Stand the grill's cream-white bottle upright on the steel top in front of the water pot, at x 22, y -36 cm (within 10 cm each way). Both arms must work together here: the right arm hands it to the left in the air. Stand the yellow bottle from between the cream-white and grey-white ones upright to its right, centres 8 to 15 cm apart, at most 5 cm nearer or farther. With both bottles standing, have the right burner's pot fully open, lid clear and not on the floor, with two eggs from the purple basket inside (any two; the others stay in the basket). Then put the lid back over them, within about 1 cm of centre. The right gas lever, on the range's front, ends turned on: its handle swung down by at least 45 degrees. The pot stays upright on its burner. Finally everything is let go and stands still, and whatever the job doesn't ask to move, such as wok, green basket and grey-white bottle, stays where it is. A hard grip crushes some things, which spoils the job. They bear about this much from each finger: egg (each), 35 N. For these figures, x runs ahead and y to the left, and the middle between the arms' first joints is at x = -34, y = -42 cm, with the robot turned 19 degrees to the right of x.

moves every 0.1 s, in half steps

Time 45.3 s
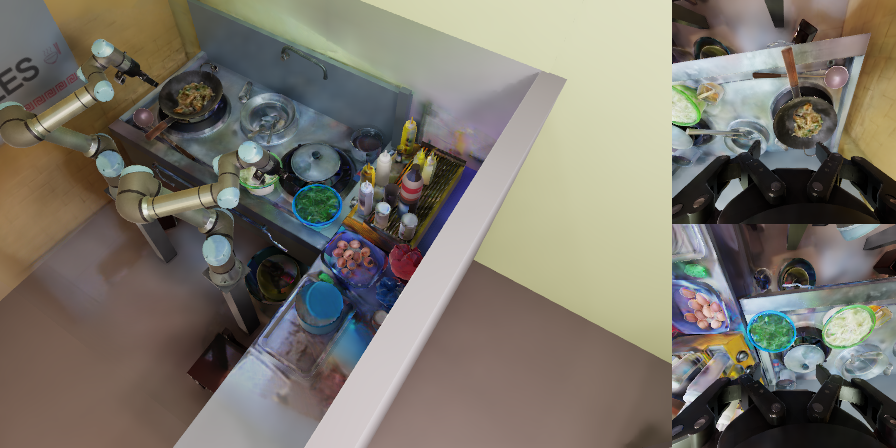C558 R446897560531588536424500565088 L282895699532588535426501567088

R532492506500500500485
R562484513500502500485
R608470523500504500486
R627464527
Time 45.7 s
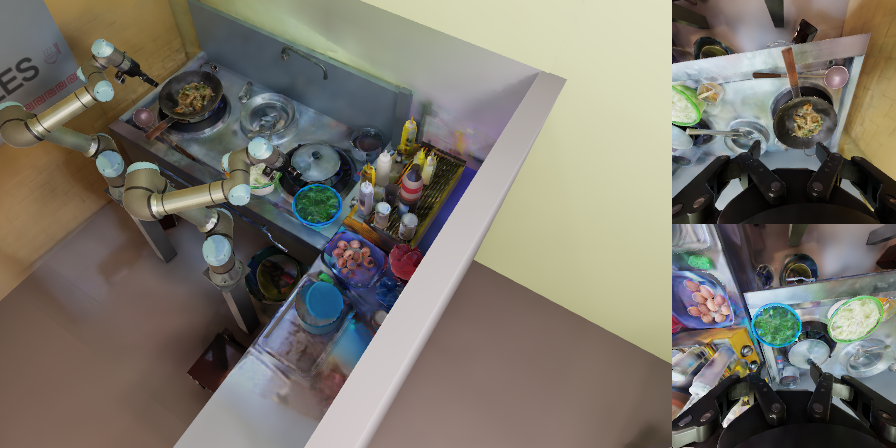C558 R458894563531588535425500566073 L282895699532588535426501567088

R646462530498504501500
R647464532
R647466532498504501500
R648468531
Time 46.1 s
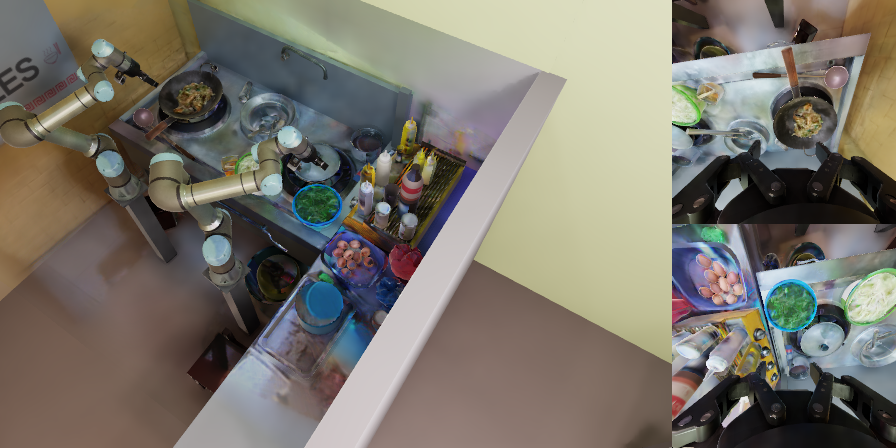C558 R485888569531589534427500568073 L282895699532588535426501567088

R648474531500504500500
R649478532500504500500
R649484532
R649488532500504500500
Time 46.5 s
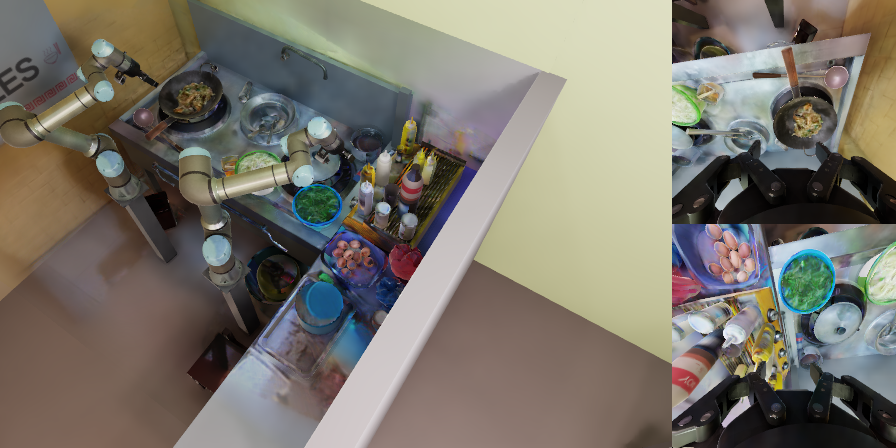C558 R512884574532589533428500569073 L282895699532588535426501567088

R648494531498504501500
R649494532498506501500
R640516536
R630540539
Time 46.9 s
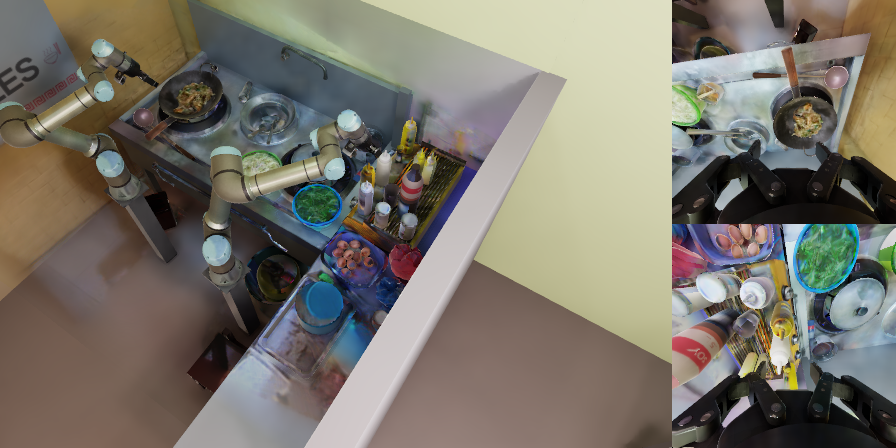C558 R538884580533589532430500571073 L282895699532588535426501567088

R587558533
R555556527
R518536515
R509518506
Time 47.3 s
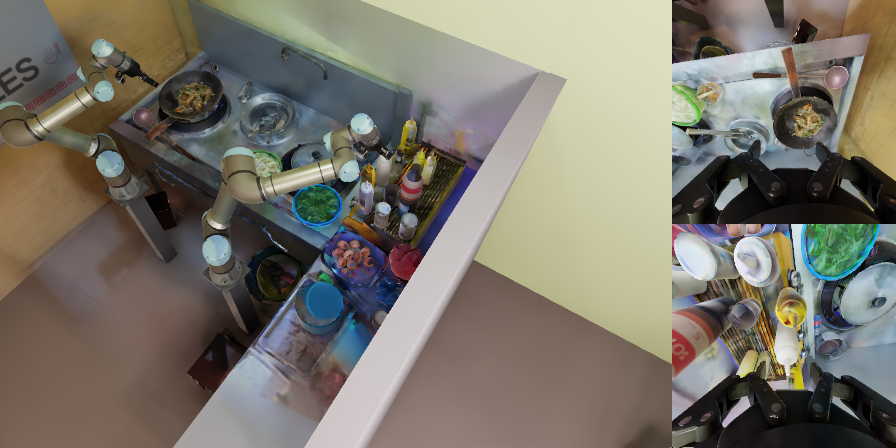C558 R548892585533589532430500571073 L282895699532588535426501567088

hold
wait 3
R509526511
R520550521
R524566527
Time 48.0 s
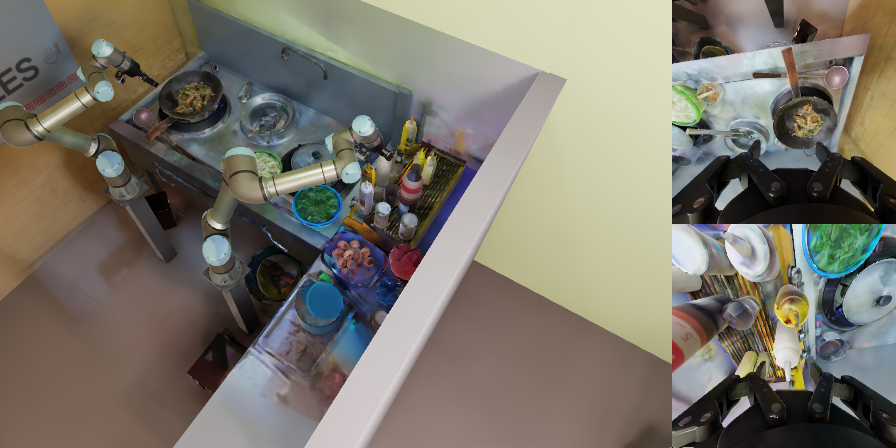C558 R550898587533589532430500571073 L282895699532588535426501567088

R524562523
R519552519
R517544516
R508526509500502500460
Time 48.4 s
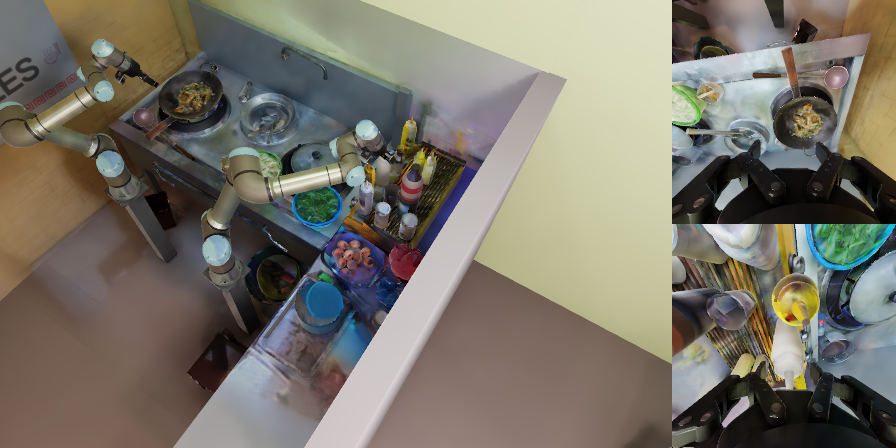C558 R553907590533589532430500572072 L282895699532588535426501567088

R503512505500502500460
R499502503500502500460
R499498503500500500460
R500498500500500500460
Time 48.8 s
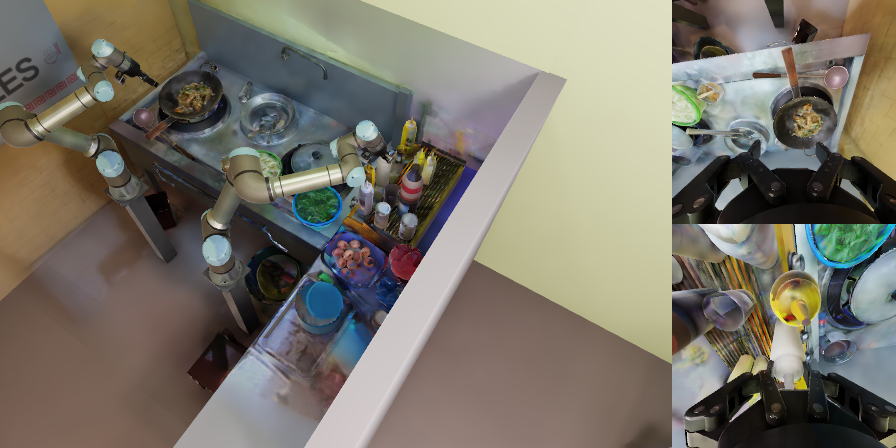C558 R554908590533589531431500572048 L282895699532588535426501567088

R500498500500500500460
R500498500500500500460
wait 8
R495472503 L526500489502504496500
R490442504 L552500477503508493500
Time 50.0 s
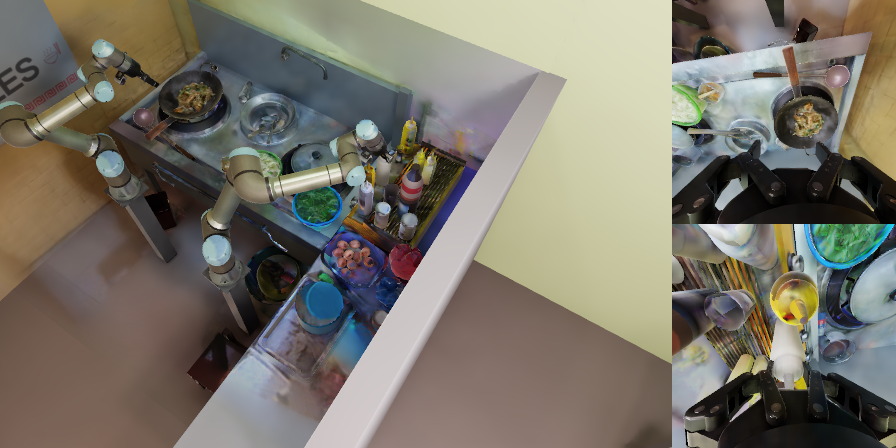C558 R553905590533589531431500572048 L285895698534587535427501568088

R463410516500498500490 L591500460506516487500
R439400526 L609498452508518486500
R398426544500494500490 L625500444508522483500
R380456553502492499490 L625498444508520483500
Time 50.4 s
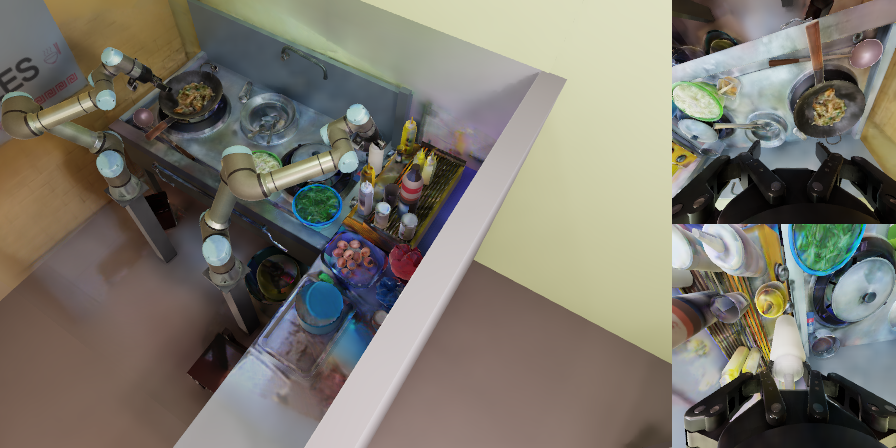C558 R541891596532589532429500571048 L304894689546582534435504576088

R364490558500490500490 L625500444508522483500
R367490559502492499490 L627500443508520483500
R366494557500492500490 L627502443508520483500
R367492559500492500490 L628502444508520483500
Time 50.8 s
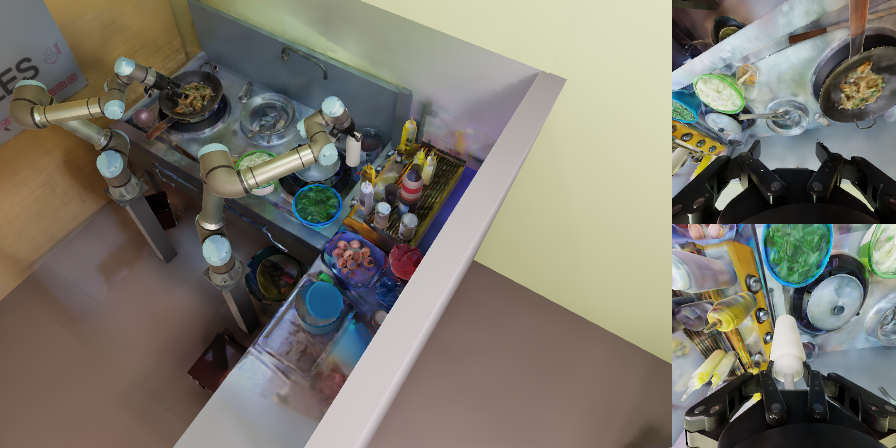C558 R516889607530589534425499567048 L327894679559574532446507584088

R367494559499492498490 L625500444509522485500
R367494559499492498490 L625500444509522485500
R366494557502492499490 L627500443508522483500
R366492557500492500490 L627502443508520483500
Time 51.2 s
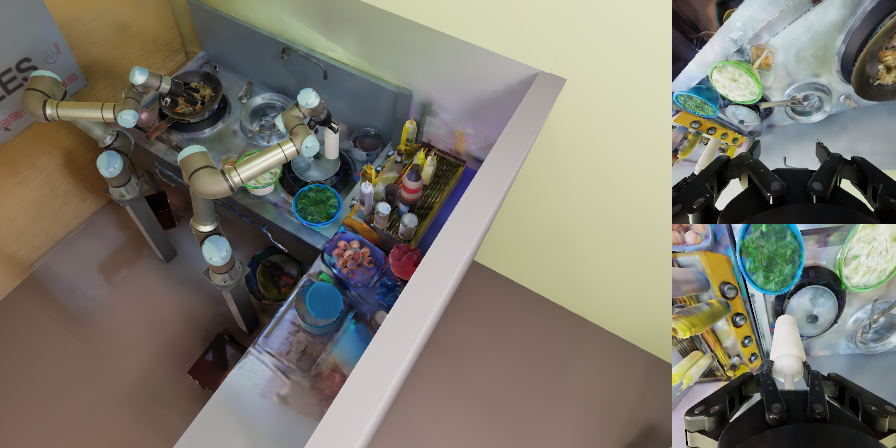C558 R492889617528589535422500563048 L350894668571566527459507591088

R366494557500492500490 L627502443508522483500
R367494559500490500490 L626500441508522483500
R366496557502490499490 L627498443508522483500
R366494557502492499490 L626498441508520483500
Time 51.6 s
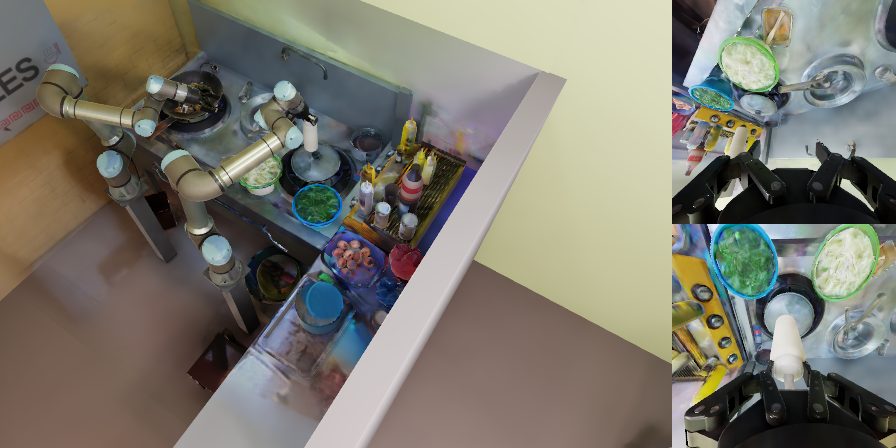C558 R468888628526589537419500558048 L373894658580556520473506596088

R366494557500492500490 L627498443508520483500
R367494559500492500490 L627498443510522482500
R368496556500492500490 L625498444508522483500
R369496555500492500490 L621500444509520485500
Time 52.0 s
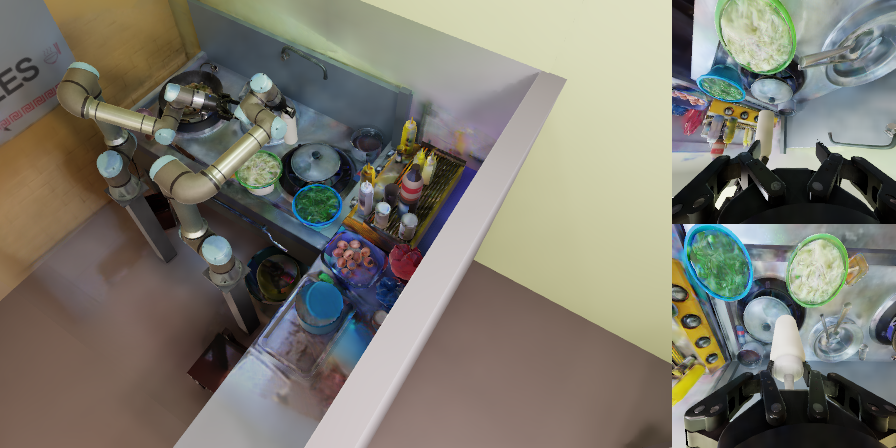C558 R444887639524589538416500554047 L396893648588546511486502599088

R395496544500494500490 L596500454507516489500
R419496536500494500490 L574500464505512490500
R459498518 L538500481501508494500
R482498509 L518500491
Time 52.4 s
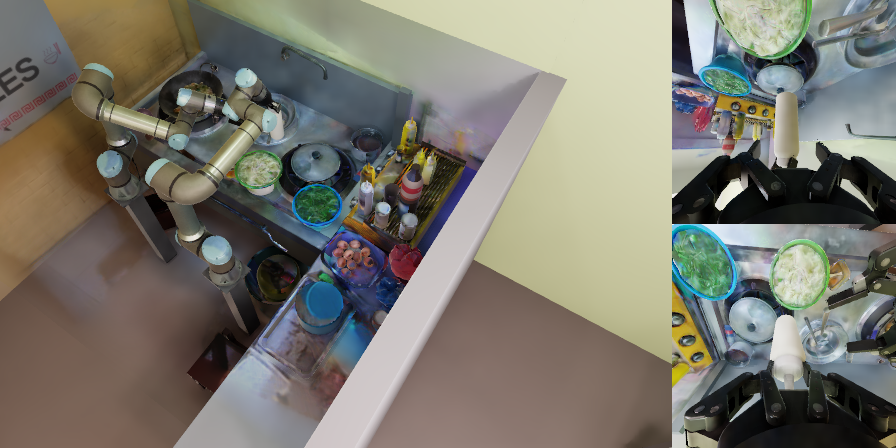C558 R430887645523589539414500551047 L408893642591541506493500600088

hold
hold
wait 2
L525510503
L550518504
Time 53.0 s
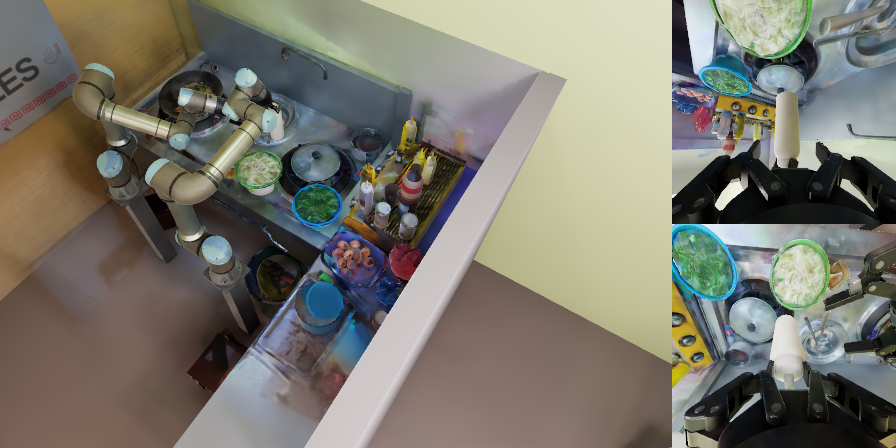C558 R430887645523589539414500551047 L411894642591541506493500600088

L580530507
L592534509
L588534509
L575528508
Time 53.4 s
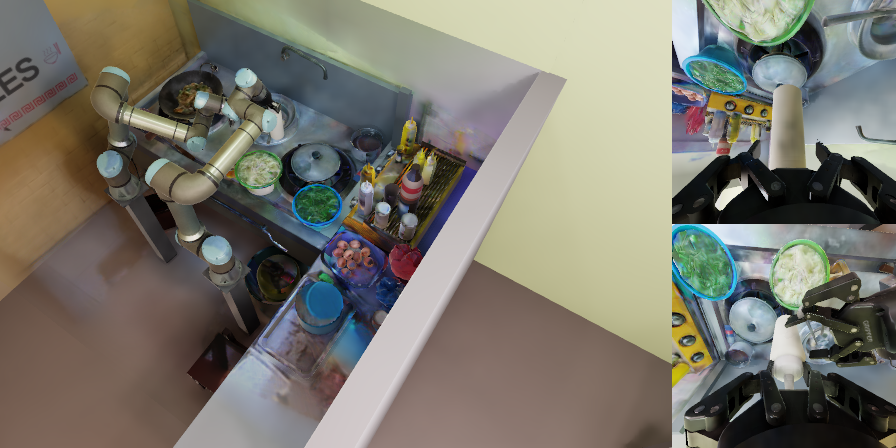C558 R430887645523589539414500551047 L426900644591541506493500600088

L557524505
L549520503
L527512502502500499460
L512504500502500499460
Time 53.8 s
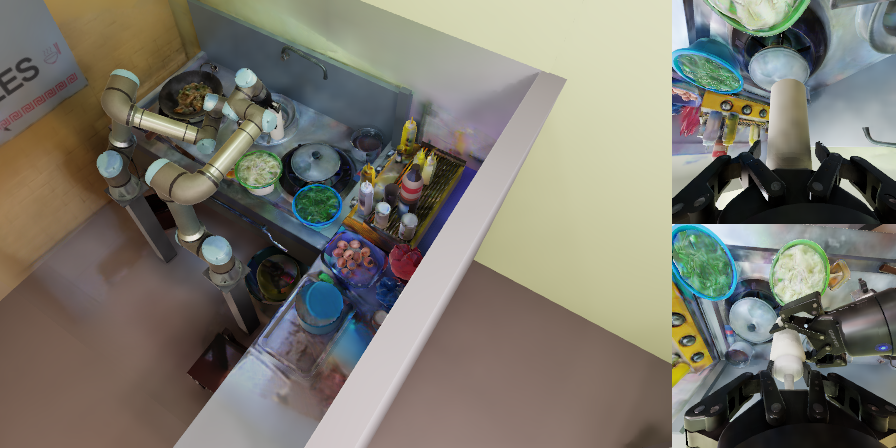C558 R430887645523589539414500551047 L434903644591541506494500600079

L500500500500500500460
L500502500500500500460
L500502500500500500460
L500500500500498500460
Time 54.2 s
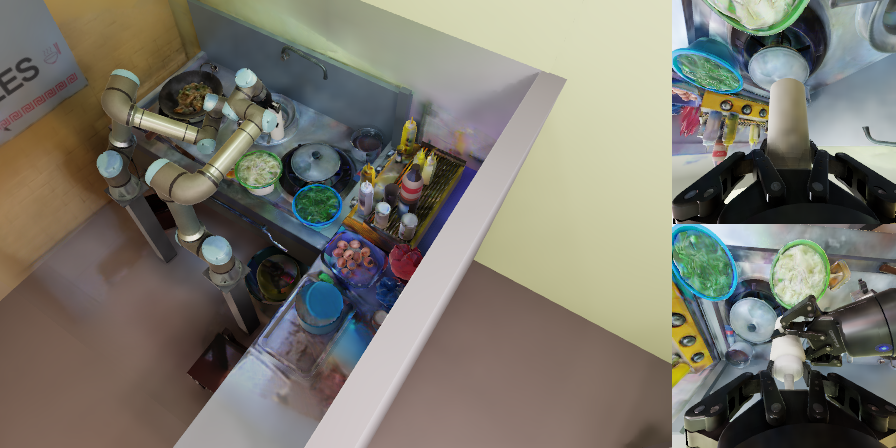C558 R430887645523589539414500551047 L434903644591541506494500600063

L500500500500498500460
hold
hold
hold
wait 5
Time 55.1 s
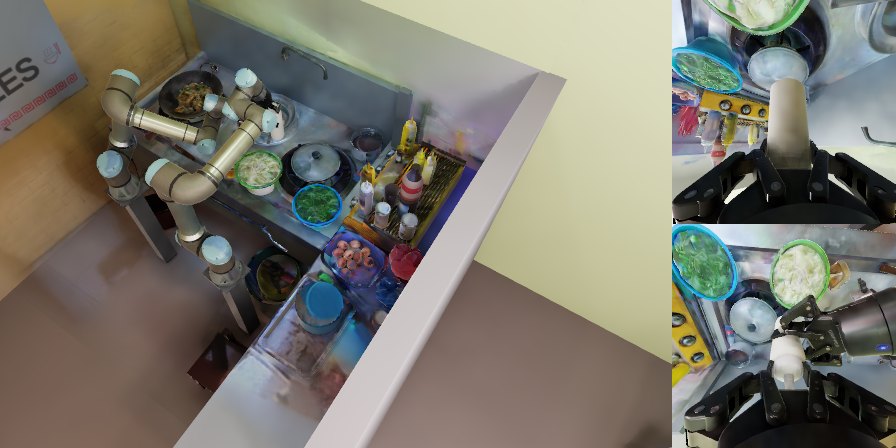C558 R430887645523589539414500551047 L434903644591541507493500600063

R500500500500500500525
R500500500500500500525
R500500500500500500525
R500500500500500500518
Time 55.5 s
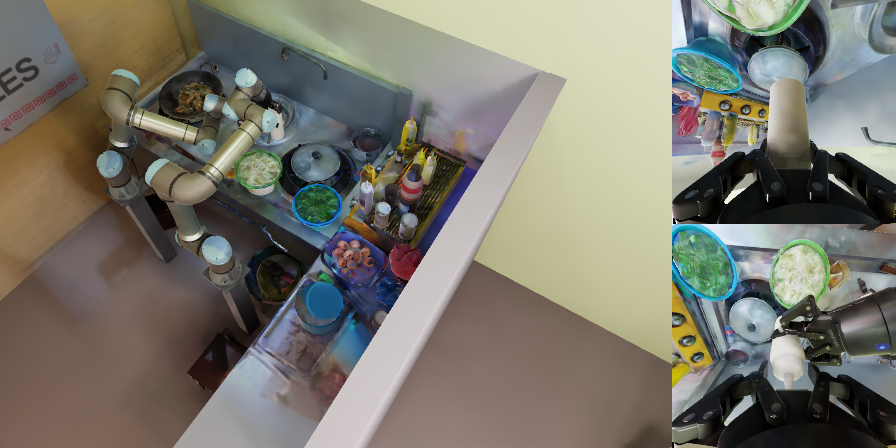C558 R430887645523589539414500551069 L434903644591541507493500600063

R500500500500500500506
hold
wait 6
R494472487
R487444475
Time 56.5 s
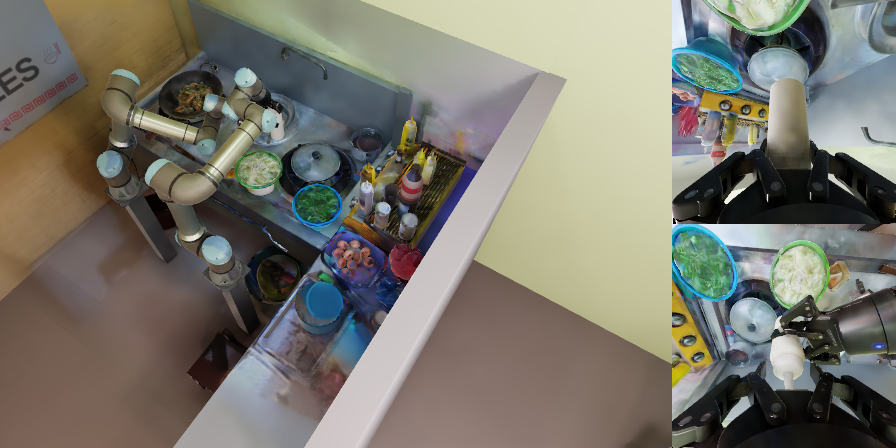C558 R430884644523589539414500551073 L434903644591541507493500600063

R492410449500502500500
R505398431
R553430415497506502500 L472502512500496500490
R593474414495508503500 L445504525500492500490
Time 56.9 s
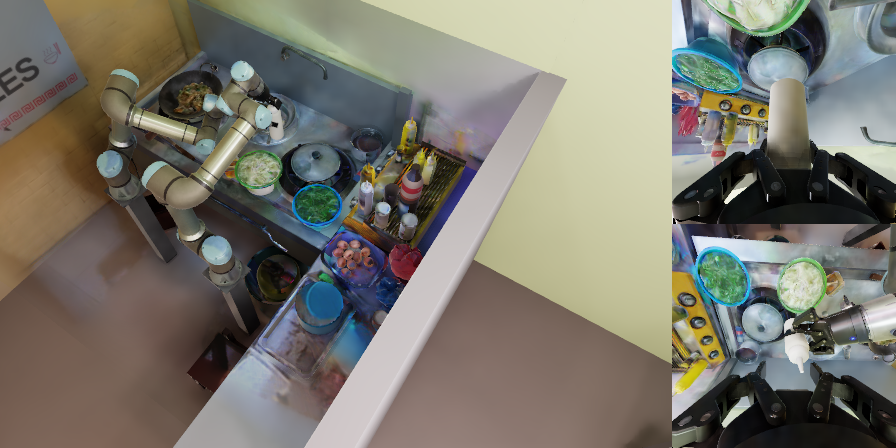C558 R434869631523590538415500553073 L431903645591541508492500600063

R622512415493510504500 L404508546500484500490
R623514417493508504500 L384508555500478500490
R623518417494508506500 L368508565498474501490
R625518418494508506500 L369508562498476501490
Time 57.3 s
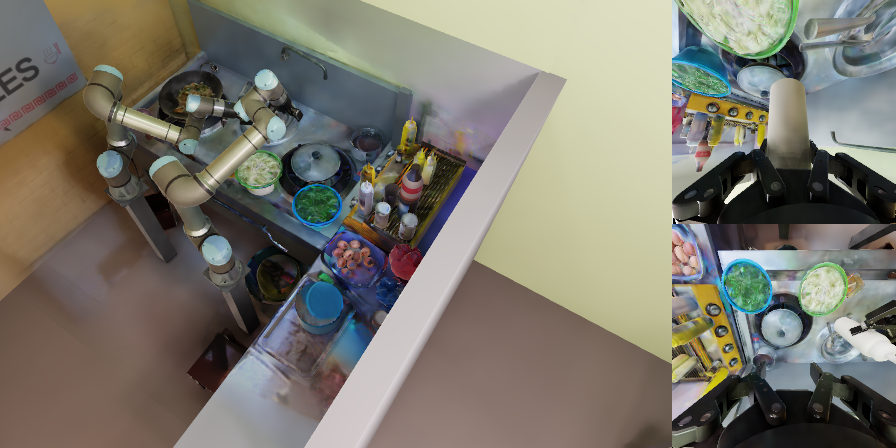C558 R456871616523592533418499558073 L411904655589541519479500598063

R624518419494510506500 L368510560500476500490
R625520420493510504500 L367510563500476500490
R625520420493510504500 L367510563500476500490
R627520419494508506500 L369508562500476500490
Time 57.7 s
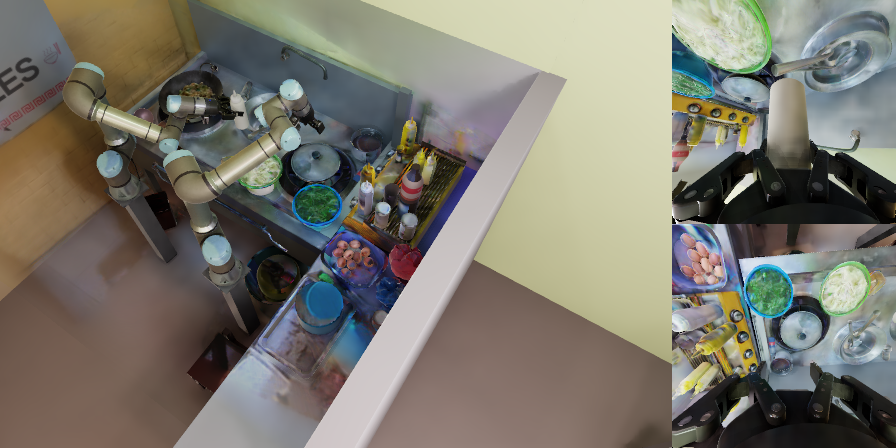C558 R479874601522593528422500563073 L387905666586540532465500594063

R625518418494508506500 L367512563501476502490
R625520418494508506500 L367510563501476502490
R624520419493510504500 L369520562498476501490
R625520418494510506500 L371526566500474500490
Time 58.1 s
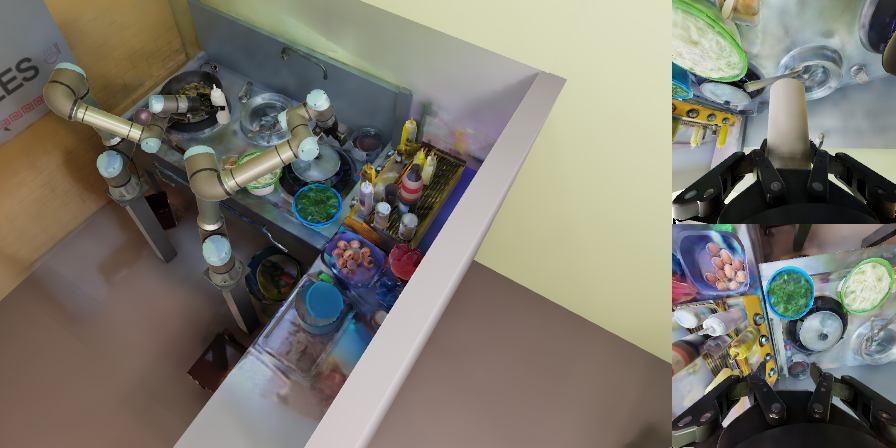C558 R502877586521595523426500567073 L363907677580541545451500587063

R625520418494510506500 L383554565500474500490
R625520418494508506500 L393572566501474502490
R615542431493508504500 L420604561498478501490
R606564444495506503500 L439616557500480500490
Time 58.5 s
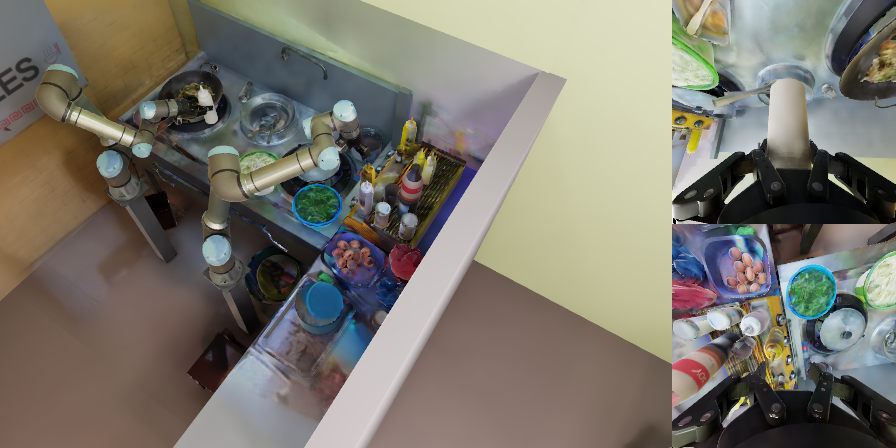C558 R524882573519596519430500571073 L345921688572540556439500579063

R569574474 L464634548500482500490
R541568494 L475634544501484502490
R510542505 L487614532499488503490
R505520504 L490588525499490503490
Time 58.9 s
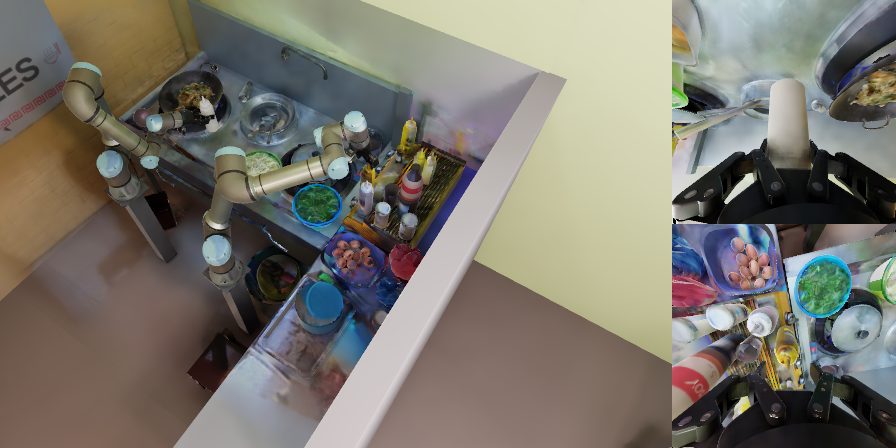C558 R531892571519596518430500572073 L341942695567540562432500573063

R500504500 L494546513500494500490
R500504500 L495522508
R500504500 L495504503
L497504502
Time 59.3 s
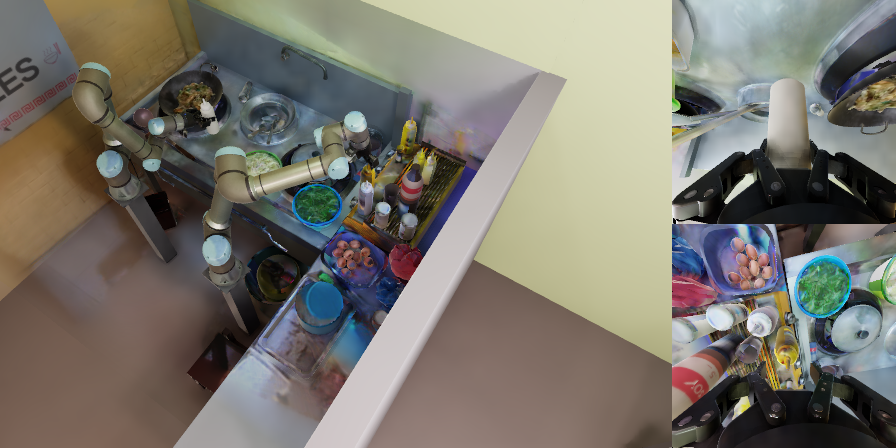C558 R531892571519596518430500572073 L341946696566540563431500572063

L497504502
L497504502
L497504502
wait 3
R502516503 L500524500
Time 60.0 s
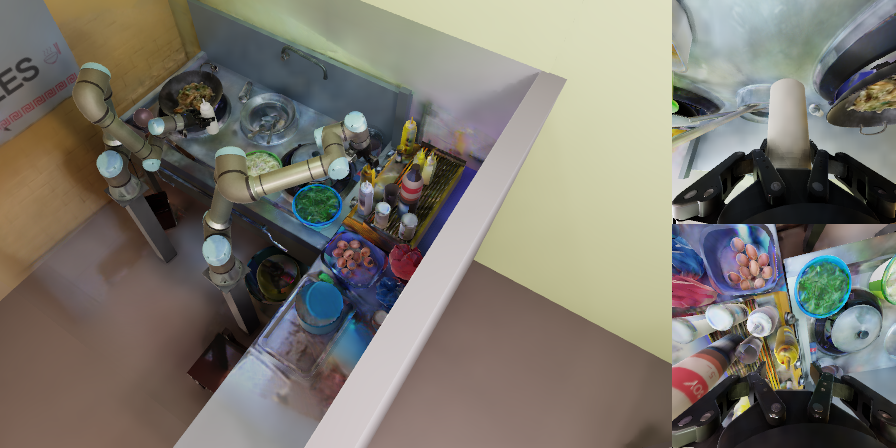C558 R531893571519597518430500572073 L340947696566540563431500572063

R503530505 L500548500
R508544509 L500574500
R508546509 L500582500
R510544508 L500586500
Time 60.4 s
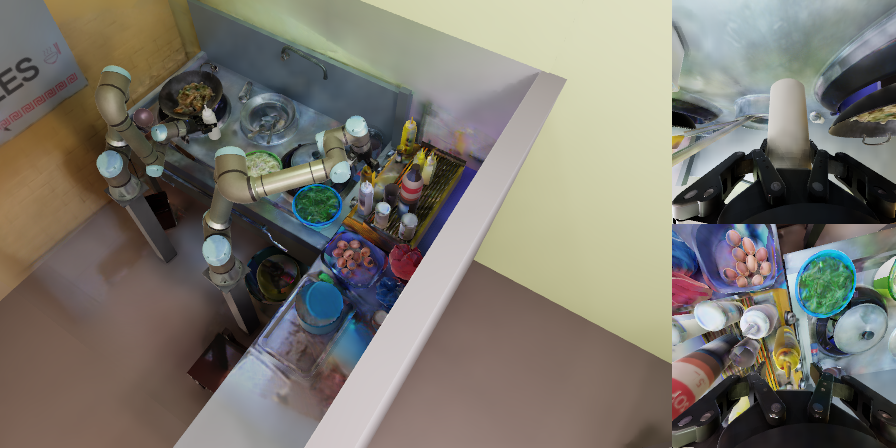C558 R532900572519597518430500572073 L340960696566540564431500572063

R509542506 L500584500
R507534507 L500564500
R507530507 L500548500
R506526506 L502532499
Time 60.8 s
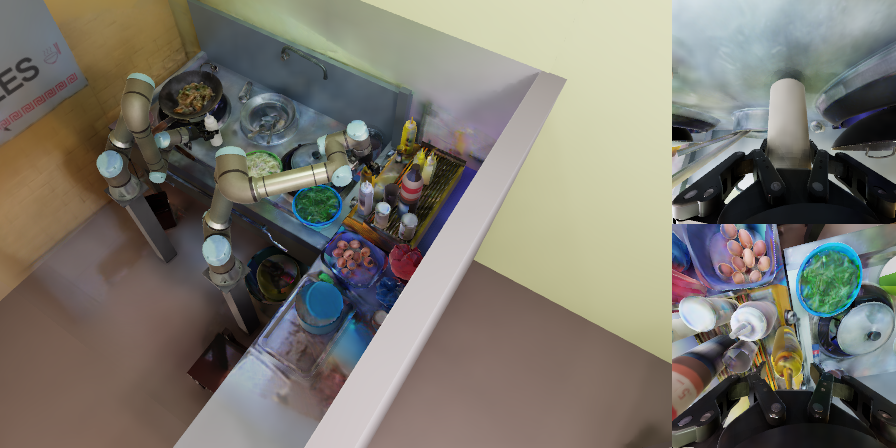C558 R534906573519597518430500572073 L340971696566540564431500572063

R505524504 L502532499
R502514503500500500460 L502520499500500500525
R501506502500500500460 L502508499500500500525
R500500500500500500460 L502502499498500501525
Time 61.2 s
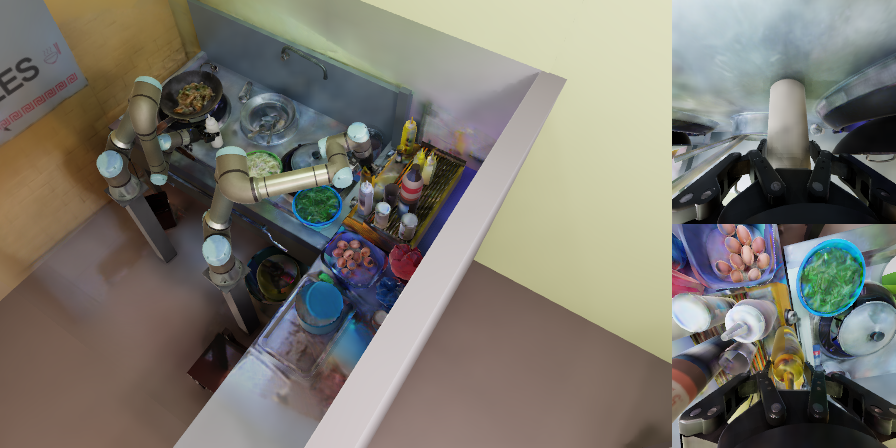C558 R534909574519597518430500572051 L340974696566540564430500572076

R500498500500500500460 L502502499498500501518
R500498500500502500460 L502500499500500500506
R500498500500502500460
R500498500500500500460
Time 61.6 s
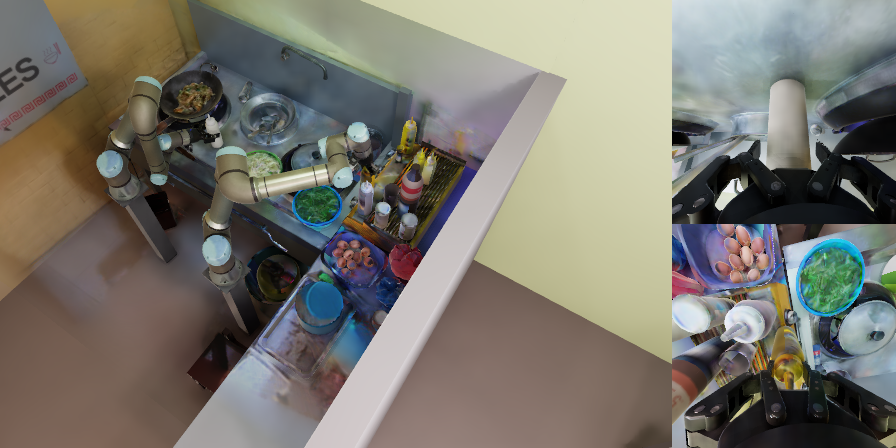C558 R534909574518597518431500572047 L340974696565540564430500572088

hold
hold
hold
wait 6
R497468502 L481488481
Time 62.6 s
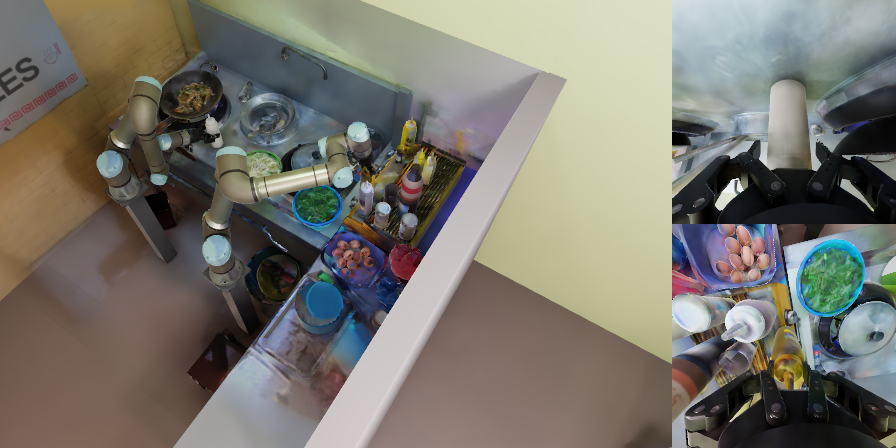C558 R534908574518597518430500572047 L340974696566541564430500572088

R491436505 L463478464
R462408526 L443464446
R435404543500498500490 L439458444498502501500
R398432563500494500490 L436440443496506505500
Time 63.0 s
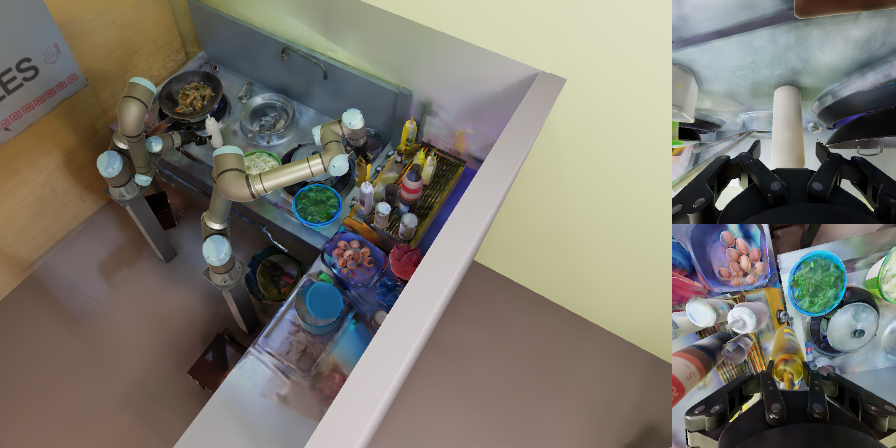C558 R526894579518597518430500571047 L331968686566541563431500572088

R383462573500490500490 L440424448494510509500
R369494581498490501490 L455414462491514512500
R417494552500494500490 L466428476493514511500
R416496550499494498490 L475426482491516512500
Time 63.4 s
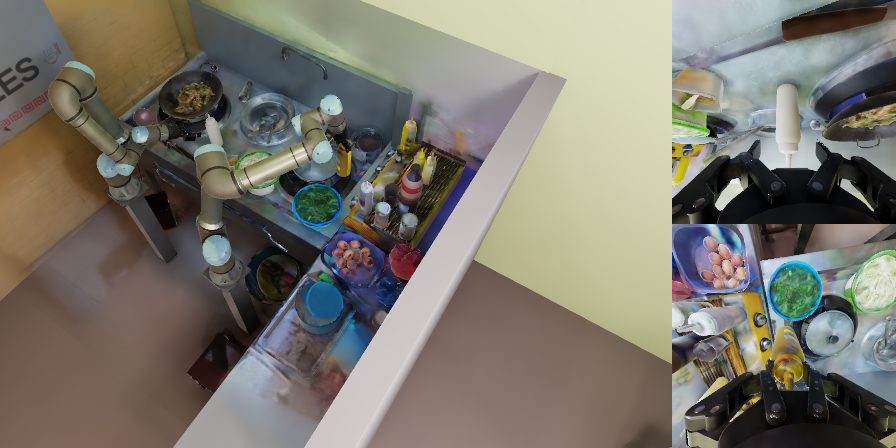C558 R507891591517597519426500567047 L323954680567549555437498578088

R453498527 L475440487493512511500
R415498553500494500490 L471410483488518515500
R406496558500494500490 L463396478487522520500
R367496582500490500490 L454366472483526522500
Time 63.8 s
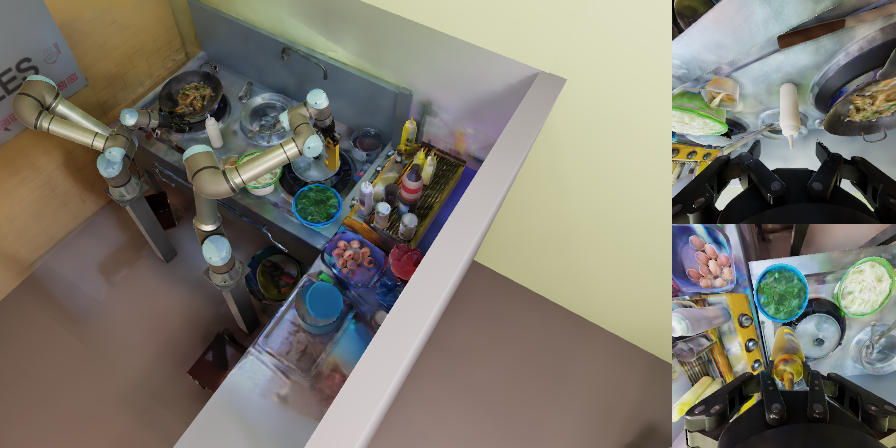C558 R492890601516597520423500564047 L317937676568560543448499585088

R371494580499490498490 L456374471484526524500
R371494580500490500490 L465398477488522519500
R371494580500490500490 L473422484492516514500
R371496580500490500490 L486464492495508508500
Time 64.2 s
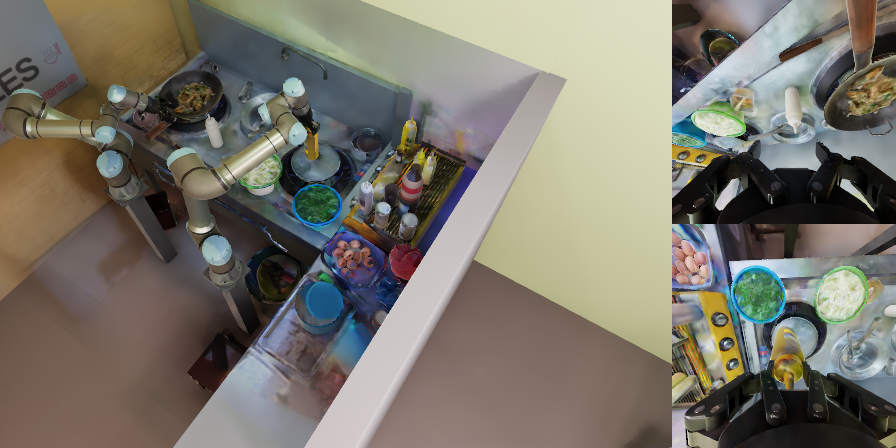C558 R468889616515597521419500559047 L311920672565570530459500591088

R371498580500492500490 L494484499
R371496580500492500490
R371496580500490500490
R371496580500490500490
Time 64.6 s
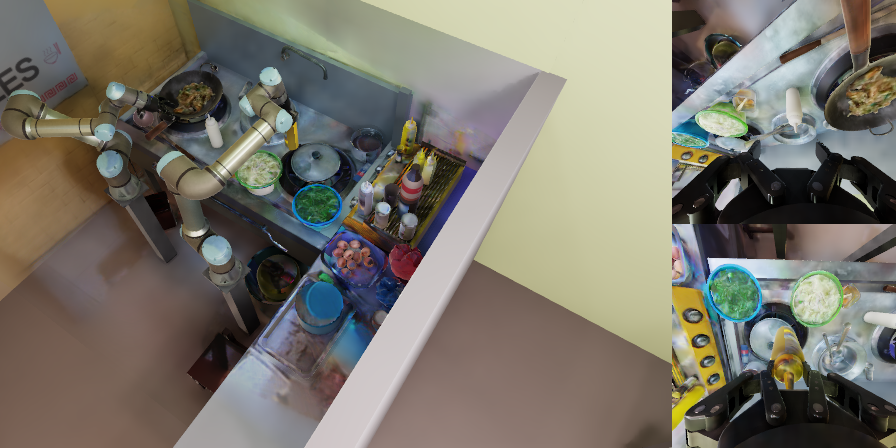C558 R445889631514597522416500554047 L311919672564571528460500592088

R372496579500490500490
R373496581500492500490
R372496582500490500490
R372498582500490500490
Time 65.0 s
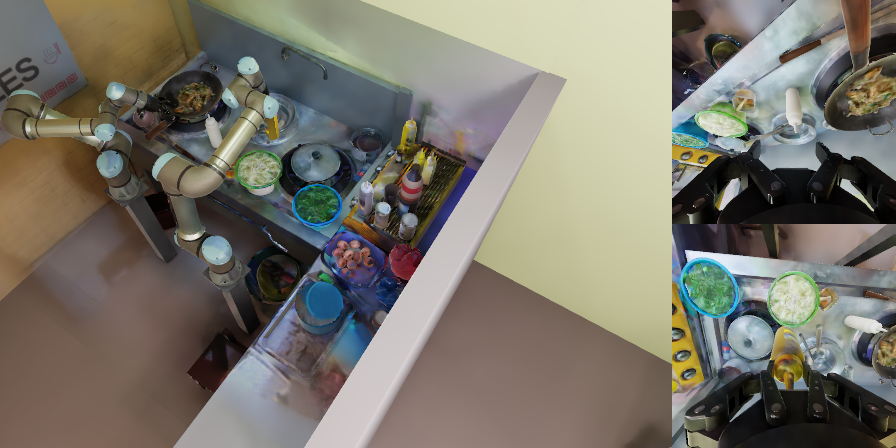C558 R421888646512597523413500549047 L311919672564571528460500591088

R371498580499490498490
R372498579499490498490
R371498580500490500490
R372498579500490500490
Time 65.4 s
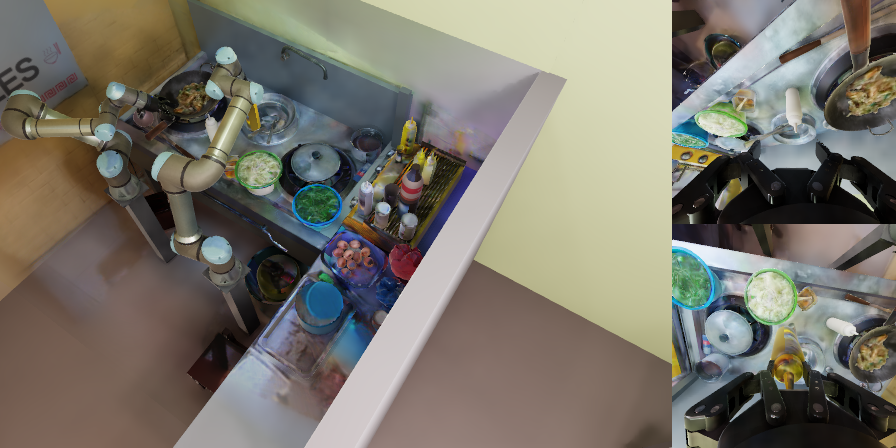C558 R398888661511597524410500543047 L311919672564571528460500591088

R372498582500492500490
R373502581500492500490
R373508581498492501490
R389548568498492501490
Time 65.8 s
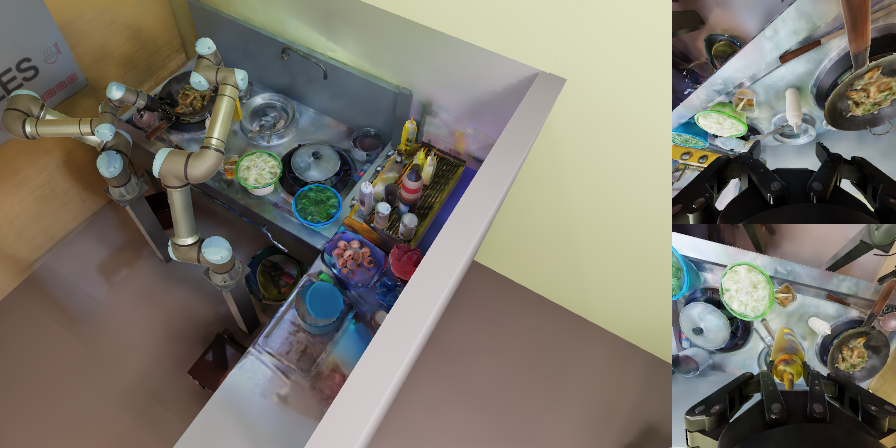C558 R375888675510597524408500538047 L311919672564571528460500591088

R408584560499492498490
R447628535
R473642521
R494654506
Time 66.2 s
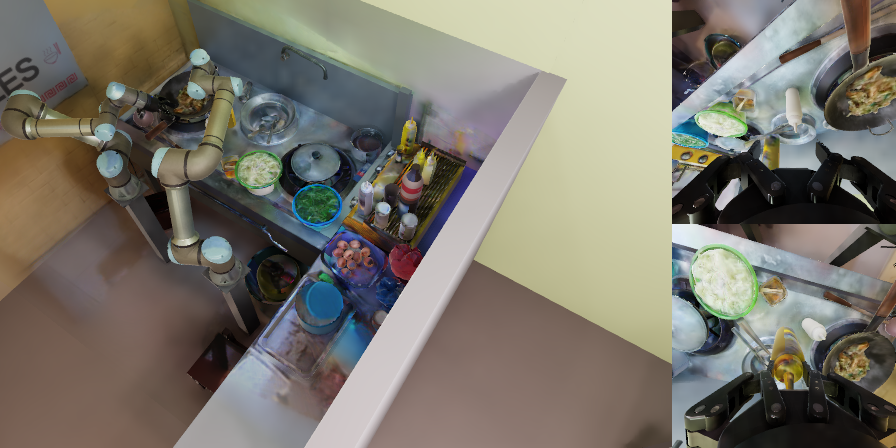C558 R365911682509597524407500536047 L311919672564571528460500591088

R495646503
R497648502
R497650502
R498640504
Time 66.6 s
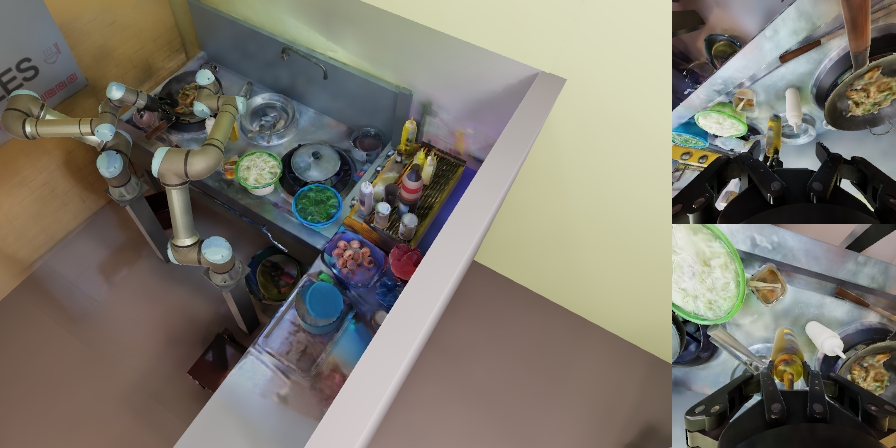C558 R365938683510597524407500536047 L311919672564571528460500591088

R497626502
R498588501
R497564499
R500542500
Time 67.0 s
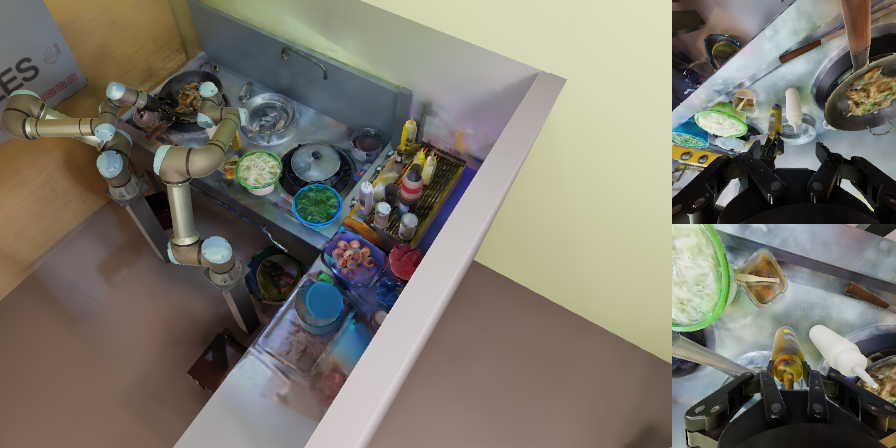C558 R364953684510597524407500536047 L311919672564571528460500591088

R499542498
R501526497
R501512497
hold
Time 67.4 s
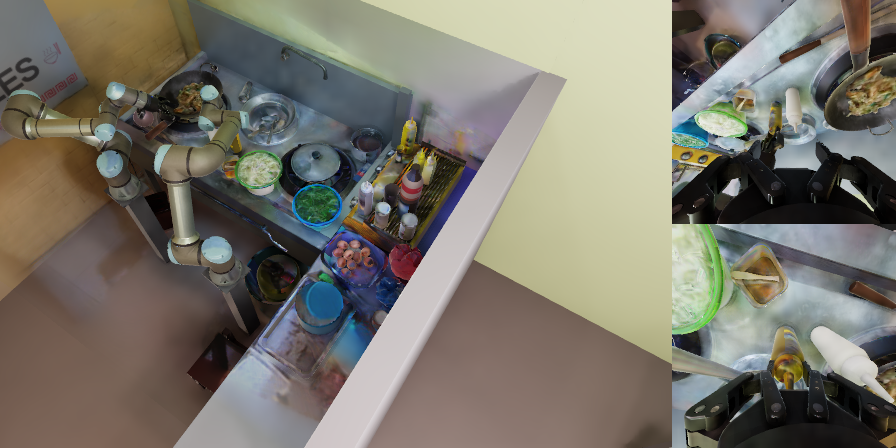C558 R364957683510597524407500536047 L311919672564571528460500591088

hold
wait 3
R500500500500500500522
R500500500500500500522
R500500500500500500522
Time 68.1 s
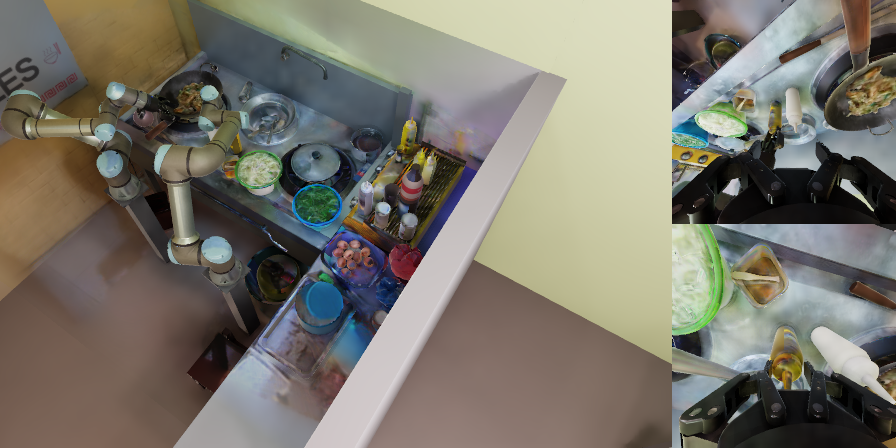C558 R364958683510597524407500536060 L311919672564571528460500591088

R500500500500500500514
hold
hold
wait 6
R497470492
